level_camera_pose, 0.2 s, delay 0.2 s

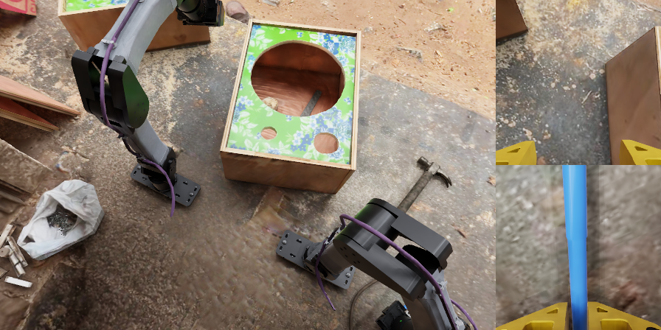R 337 845 -53, 7 99 8, 60 2 -80, 6. L -103 603 666, 21 84 50, 97 -12 -19, 40. Camera 866, 0 92 39, 100 0 0
R584711237507599508560502420006 L474651416521584550597488481040

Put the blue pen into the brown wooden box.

R579697233505600504560500420000
